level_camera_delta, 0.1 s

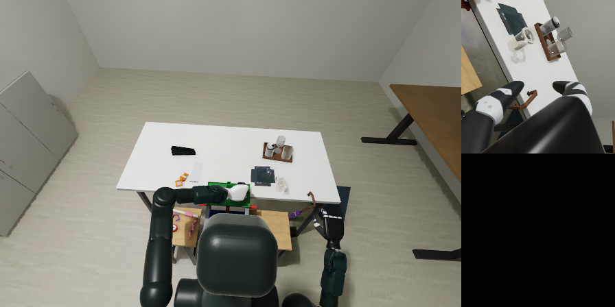R 430 931 396, -24 39 89, 45 -77 46, 33, tips 8 70 188, 24 123 187, 7 87 132, -14 98 127, -34 112 121. L 65 1049 557, 4 86 50, 100 -1 -6, 61, tips 8 88 190, -2 149 195, 15 94 146, 37 102 140, 57 114 132. Camera 1134, 2 78 62, 100 -2 0

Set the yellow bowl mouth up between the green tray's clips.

R500500500500500500505t500501500i500499500 L505497506501500501484t500500500i500500500
